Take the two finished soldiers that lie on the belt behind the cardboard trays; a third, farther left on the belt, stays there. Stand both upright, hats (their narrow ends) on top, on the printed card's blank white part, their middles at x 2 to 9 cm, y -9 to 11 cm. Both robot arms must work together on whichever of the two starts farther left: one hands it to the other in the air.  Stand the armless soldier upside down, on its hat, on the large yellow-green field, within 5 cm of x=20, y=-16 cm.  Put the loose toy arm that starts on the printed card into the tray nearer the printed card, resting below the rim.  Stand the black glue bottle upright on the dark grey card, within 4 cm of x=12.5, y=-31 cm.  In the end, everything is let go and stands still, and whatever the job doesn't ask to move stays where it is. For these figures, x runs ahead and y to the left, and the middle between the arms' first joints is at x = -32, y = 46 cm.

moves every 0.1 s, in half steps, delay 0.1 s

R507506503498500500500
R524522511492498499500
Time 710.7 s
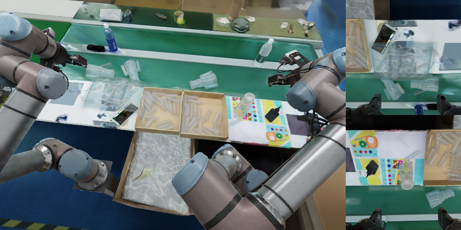C559 R614650381502588548400498509087 L396650403506589545401501511087

R551546521480494499500
R580578537467490497500
R608612551455486494500
R627650567444480492500
R638684577436476489500
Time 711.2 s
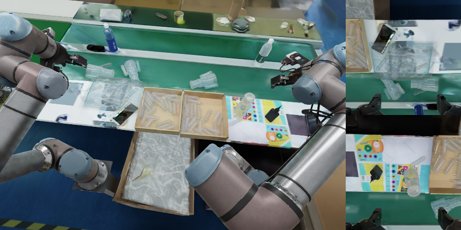C559 R623658385502593537400499506087 L396650403506589545401501511087

R639716585429470486500
R607674568444476488500
R599692569441472486500
R588704568441470486500
R582724569437466485500
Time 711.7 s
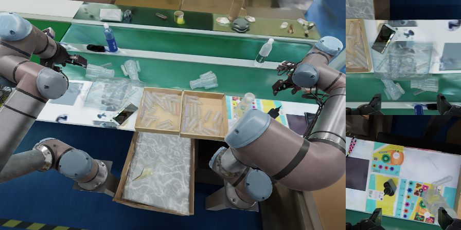C559 R641686396505600506400505492087 L396650403506589545401501511087

R572732567437464483500
R559720558441464484500
R543692546451468485500
R529646534464476489500
R517596522477484491500
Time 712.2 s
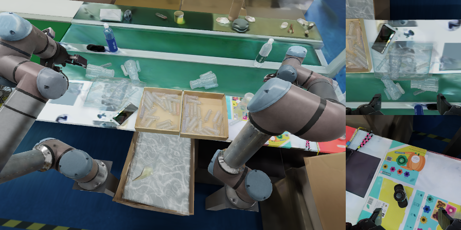C559 R652718405514596477404508473087 L396650403506589545401501511087

R510556513487490496500
R505528507493496497500
R503514504
R503506504
hold
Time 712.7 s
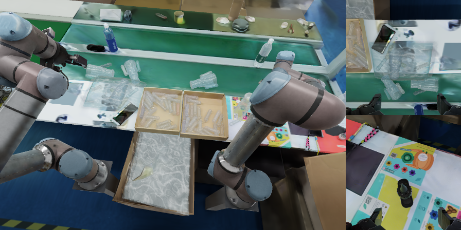C559 R653727407518594471406508468087 L396650403506589545401501511087

hold
hold
hold
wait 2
R503508493490494497472
R506518487479490495472
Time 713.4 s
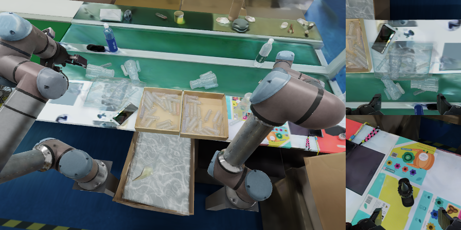C559 R654728407518594471406508468087 L396650403506589545401501511087

R509526480469486494472
R511532478463482493490
R513536476460482491482
R514536474458480492500
R516536471458480490500
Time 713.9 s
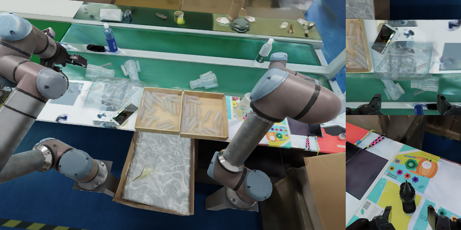C559 R655731405524588458408506460059 L396650403506589545401501511087

R516534471458480490500
R513526478469484492500
R511524478473488494500
R511522480479490495500
R509520480481492497500
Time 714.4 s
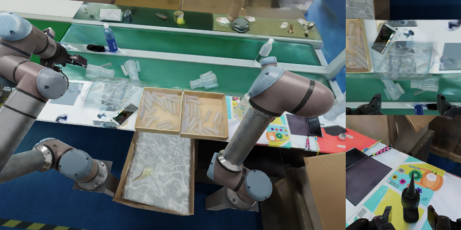C559 R657736401532577445413502451059 L396650403506589545401501511087

R510520482488494498500
R510520482492496499500
R506516487
R506514487
R507512489
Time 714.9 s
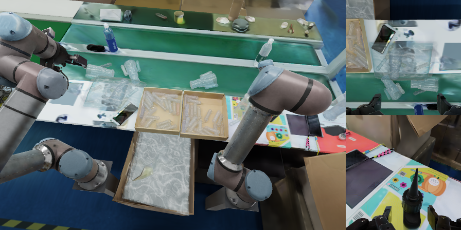C559 R659739399535574442414500449059 L396650403506589545401501511087

R505510491498500500460
R503508492500500500460
R503506493500500500460
R501504496
R501502496500500500460
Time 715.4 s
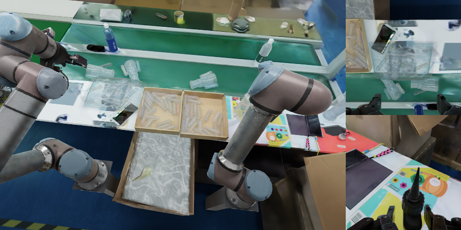C559 R659740398535573442414500449042 L396650403506589545401501511087

R501500496500500500465
R499500496500500500476
R500500498498500500476
R500492498498500500476
R500484500
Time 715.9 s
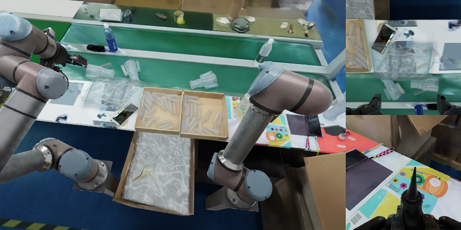C559 R659740398535573442414500449023 L396650403506589545401501511087

R500476500500502500490
R500468502
R506466501502508500490
R508466501500510500490
R508474501500510500490
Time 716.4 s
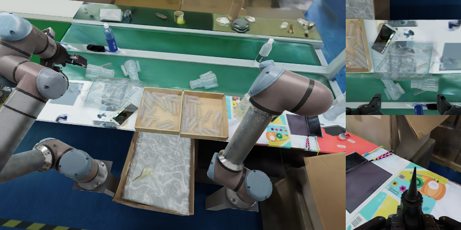C559 R659737397534573441414500450023 L396650403506589545401501511087

R506482501500508500490
R504488501
R502492502
R500494502
R500496502
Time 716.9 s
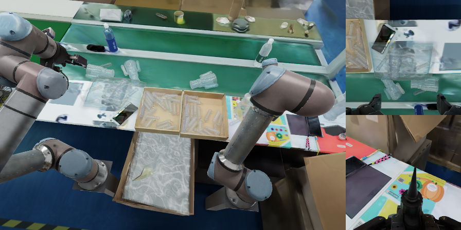C559 R660735397532573440412499453023 L396650403506589545401501511087

R500496502
hold
hold
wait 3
R548502495500508500490
R656502472500528500490
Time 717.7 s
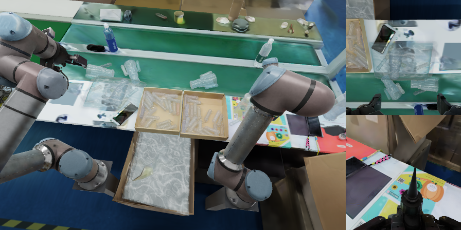C559 R661734397532573440412500453023 L396650403506589545401501511087

R761504435500550500490
R739506436500546500490
R733506423500544500490
R659506439500530500490
R601504457498518500490
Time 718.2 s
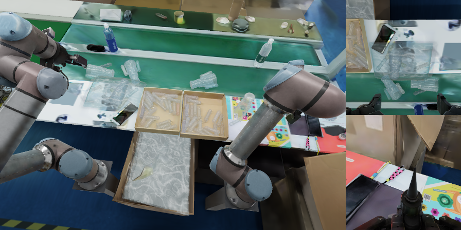C559 R690734391520574435404500471023 L396650403506589545401501511087

R557504474498510500490
R528504486
R513504492
R505504495
hold
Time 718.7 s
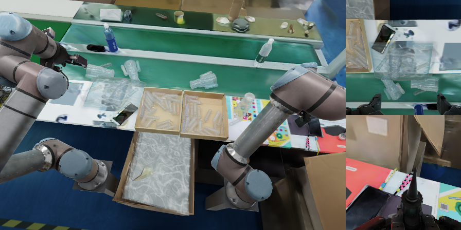C559 R699734386516573434403500477023 L396650403506589545401501511087

hold
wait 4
R502508500500504500490
R506518499500508500490
R506522499500508500490
R506524499502508500490
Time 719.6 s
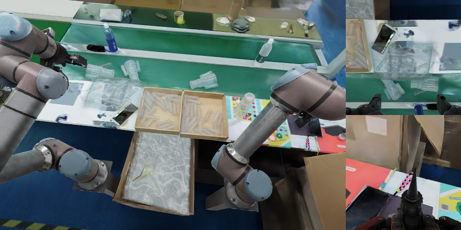C559 R700736386515573433402500478023 L396650403506589545401501511087

R504522499
R504518499
R502514502
R502512500
R502510500500500500536
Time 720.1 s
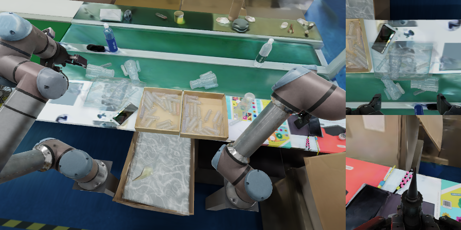C559 R700738386513573433402500481023 L396650403506589545401501511087

R502508500500500500536
R502506500500500500536
R500504500500500500536
R500502500500500500533
R500500498500500500517
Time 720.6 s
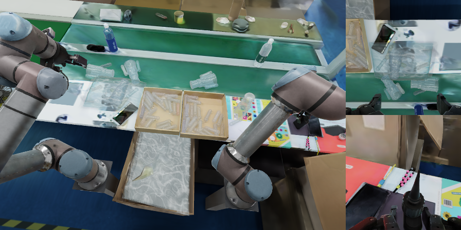C559 R700740386513573433402500481049 L396650403506589545401501511087

R499492506
R498482514
R497474521496504501500
R494468529492506501500
R492466531486510504500
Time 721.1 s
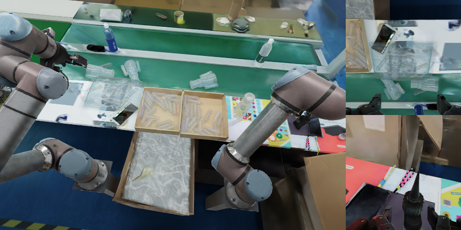C559 R700738387513573433402500481059 L396650403506589545401501511087

R492464531482512505500
R490464532480514505500
R490462532478516505500
R490462532478516505528
R490462532477516507528
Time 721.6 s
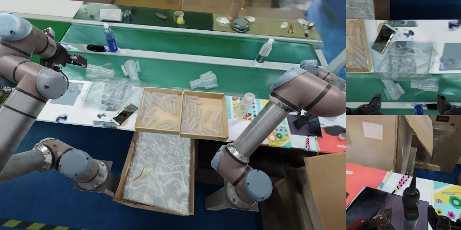C559 R699733392507567426401496487059 L396650403506589545401501511087

R490462532477516507528
R490462532477516507528
R491470525482512505518
R494480517488508504500
R495488511492504501500
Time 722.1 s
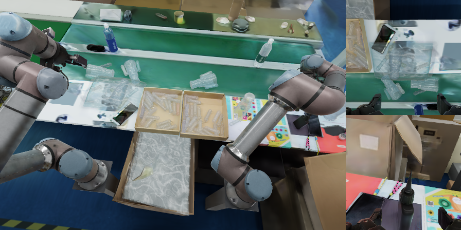C559 R698728396499558419400492496087 L396650403506589545401501511087

R497494507
R497496505
R498496502
hold
hold
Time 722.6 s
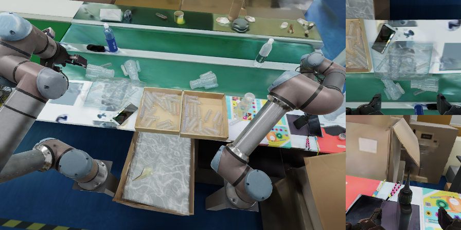C559 R698727397497556417400491498087 L396650403506589545401501511087

hold
R488502504500504502500
R453508513497510507500
R401514528491522511500
R340516543484534516500
R284510557475548520500
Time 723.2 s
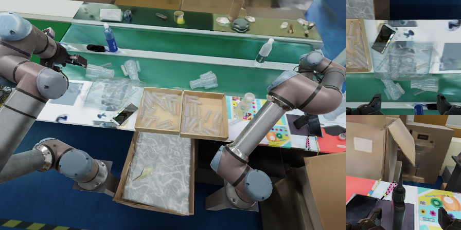C559 R693727398493554416401489502087 L396650403506589545401501511087

R239498567463558521500
R288492554468548517500
R270476559458550514500
R263462564449552511500
R252448572440554506500
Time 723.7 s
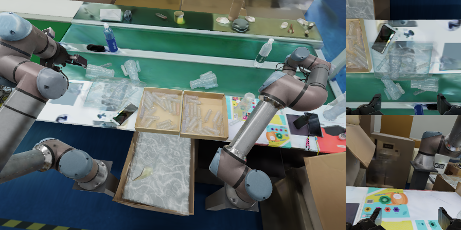C559 R660727407467539414406482529087 L396650403506589545401501511087

R304456558450542505500
R318452558450538501500
R346456552454532501500
R375462544462526499500
R411472531472518500500
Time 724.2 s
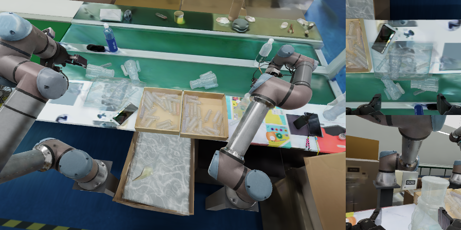C559 R629721416447515417415491552087 L396650403506589545401501511087

R446484520482512499500
R471492510490506499500
R487496506
R494500503
hold
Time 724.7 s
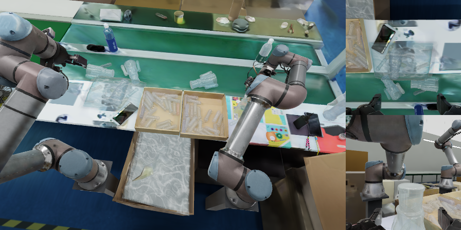C559 R621718419442507419419497558087 L396650403506589545401501511087

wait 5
R495500491493502505500
R487498482484504512500
R480496475476506518500
R477496469471506520500
R475494467467506523500
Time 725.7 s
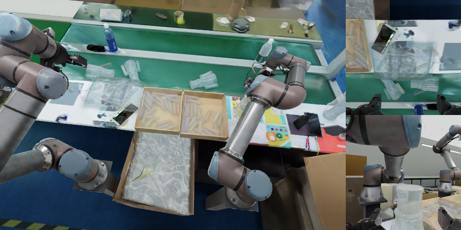C559 R619718418441500420420497559087 L396650403506589545401501511087

R473494465465506523500
R473492465465508523500
R473490465465508523500
R473490465469508521500
R473488467472506518500
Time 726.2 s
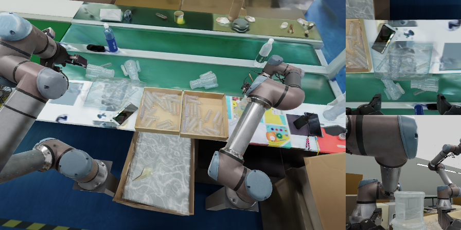C559 R615717412439480423422499563087 L396650403506589545401501511087

R478492475480504513500
R481490478487502508500
R483488480493502505500
R488490484
R488492486
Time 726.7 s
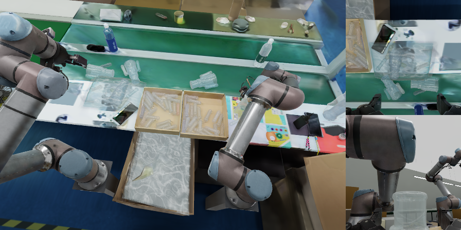C559 R612716409439468427423500564087 L396650403506589545401501511087

R492492489500500500460
R493494493500500500460
R495494495500500500460
R498496498
R498496498500500500460
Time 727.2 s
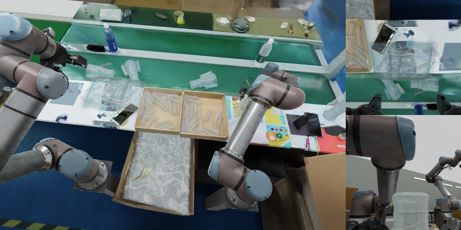C559 R611715407439467428424500564069 L396650403506589545401501511087

R500496500500500500460
R500496500500500500460
R500498500500500500460
R500490500500500500460
R500480500
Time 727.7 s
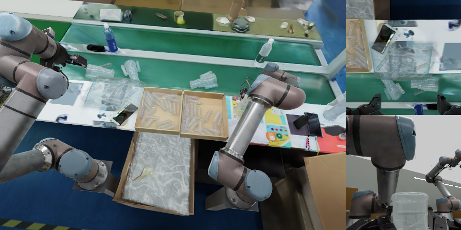C559 R611715407439467428424500564054 L396650403506589545401501511087

R500472500501498496490
R500468500501496494490
R502466500504490483490
R504466499505486477490
R508466499506482469490
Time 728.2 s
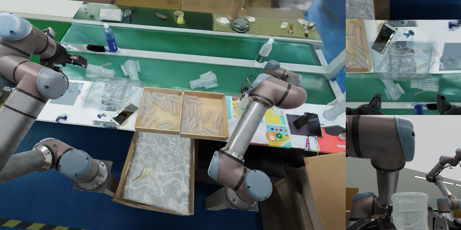C559 R610711407439469427423502563054 L396650403506589545401501511087

R508466499507480465490
R508474499491478451490
R506484499473478437490
R504492499445474411490
R502496500423472388490
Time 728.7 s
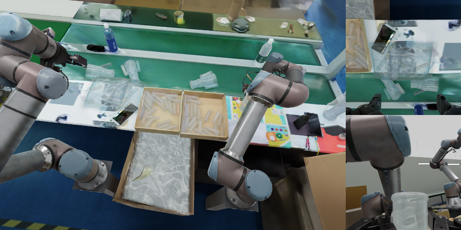C559 R611707407442480421419521555054 L396650403506589545401501511087

R502498500409468369490
R502500502399466359490
R502500500394466351490
R502502500390464348490
R502502500387464344490
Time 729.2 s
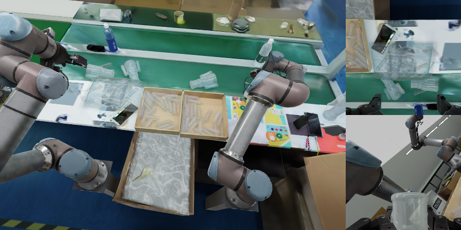C559 R611706407442482420447583519054 L396650403506589545401501511087

R502502500384464339490
R502502500394466353490
R502502500404470366490
R502502500427476399490
R502502500450484430490
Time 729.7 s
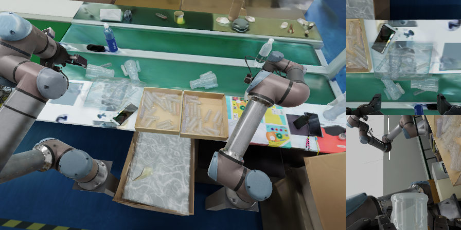C559 R611706407442482420514594468054 L396650403506589545401501511087

R502502500472490461490
R500502500485496480490
R500502500495498491490
hold
hold
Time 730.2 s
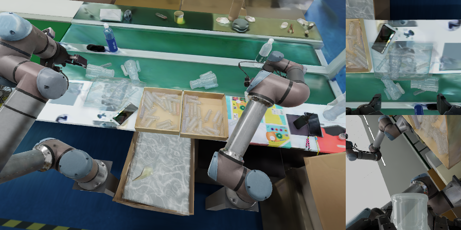C559 R611706407442482420536581455054 L396650403506589545401501511087

hold
hold
R508506497502496498490
R526524486503486490490
R557552474506472473490
R592586465509456452490
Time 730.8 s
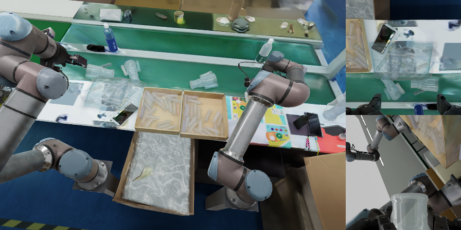C559 R612707406444483419540581456054 L396650403506589545401501511087

R630616461515444431490
R665636469520434412490
R693644483526430395490
R712642502530432385490
R717626520534438380490
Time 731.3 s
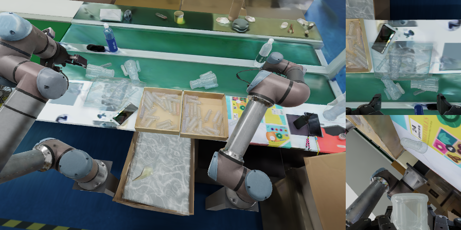C559 R632724401468507405576562479054 L396650403506589545401501511087

R707604535534448386490
R680578541532458400490
R639552537526470424490
R593530527517482449490
R555516516510490470490
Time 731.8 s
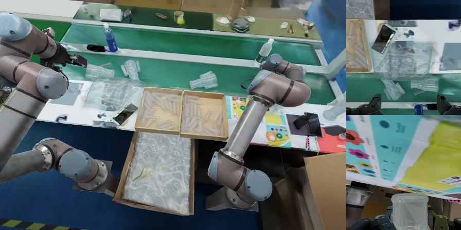C559 R660740405504530405599514509054 L396650403506589545401501511087

R529508508506496485490
R515504504503498493490
R508502501
R504500499
hold
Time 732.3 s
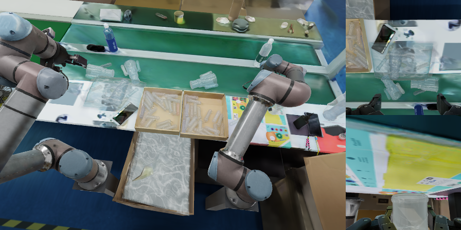C559 R665741407510533406599504512054 L396650403506589545401501511087

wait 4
R502512500499498496490
R504522501501496492490
R504526501501496492490
R502530502501496494490
R500528500
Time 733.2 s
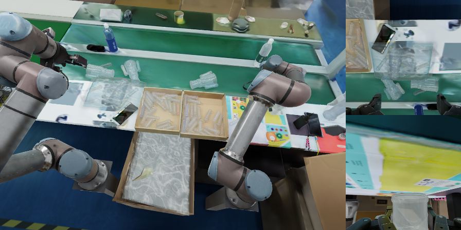C559 R666742407512533406599501513054 L396650403506589545401501511087

R498524500
R498520500
R498516500
R498514500498500500533
R498510500498500500533
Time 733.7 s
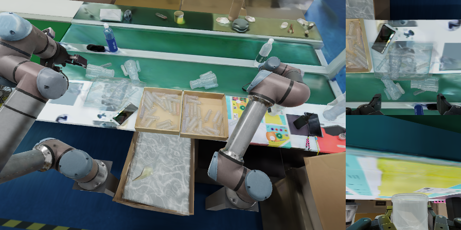C559 R666745407513533407599500514054 L396650403506589545401501511087

R498508500498500500533
R498506500500500500533
R498504500500500500532
R498504500500500500516
R497500508
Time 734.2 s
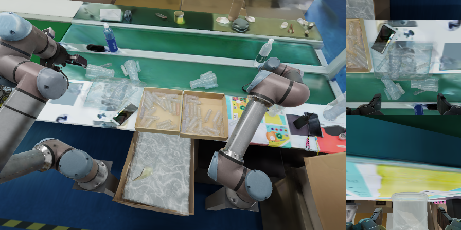C559 R666746407513533406599500514086 L396650403506589545401501511087

R496494515
R497490521
R496484527503494504500
R496478531503488506500
R497474533506482511500
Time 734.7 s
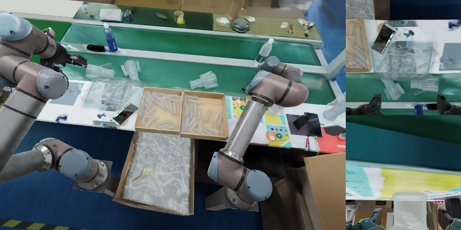C559 R666745409514533407599501515087 L396650403506589545401501511087

R497470535508476515500
R499464535510472517500
R497462535511470519500
R497470525508476515500
R499478518505484509500
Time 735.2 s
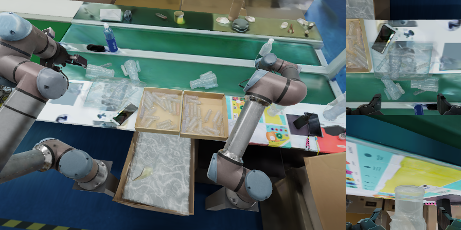C559 R665742414522538410596507526087 L396650403506589545401501511087

R499484510503490506500
R501490506
R500492502
R502494502
R502494500
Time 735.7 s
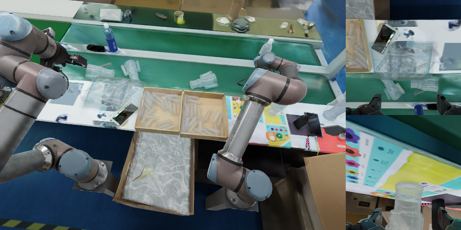C559 R665740415526540412594510532087 L396650403506589545401501511087

R502496500
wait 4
R496502501
R488500500503498506500
R472500500508492511500
R454498501513486518500
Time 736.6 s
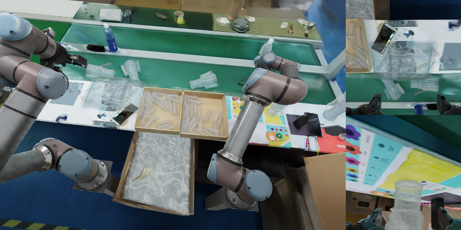C559 R665739415526541412594510533087 L396650403506589545401501511087

R433496499518478528500
R415494496521470535500
R398494490524462541500
R383492484527454547500
R371494476529446548500
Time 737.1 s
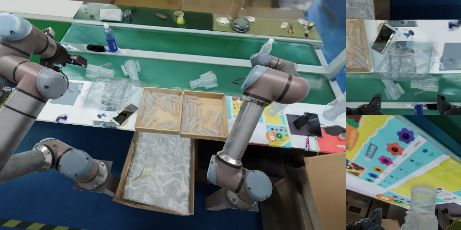C559 R655739415529552420587520545087 L396650403506589545401501511087

R362494467531438550500
R356496456533430550500
R353496446533424550500
R354498438533418548500
R355500432530416544500
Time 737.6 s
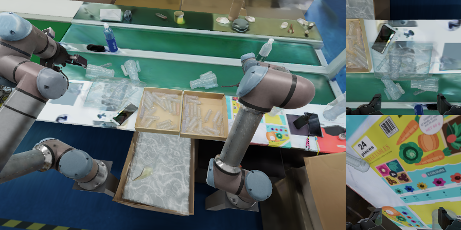C559 R634738410535572441561530573087 L396650403506589545401501511087

R362502425530414538500
R370502421527416533500
R382504422524420527500
R395504426523426523500
R412504434519436518500
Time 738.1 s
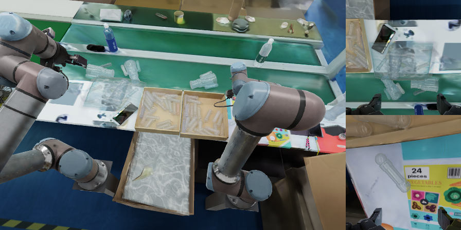C559 R614738399539587469519525595087 L396650403506589545401501511087

R429504443516446514500
R448502459511460509500
R466502473507474505500
R480502485505486503500
R489502491502492502500
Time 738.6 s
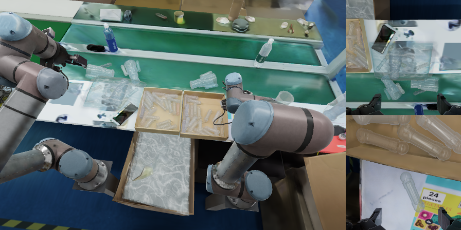C559 R605738391539591486492518598087 L396650403506589545401501511087

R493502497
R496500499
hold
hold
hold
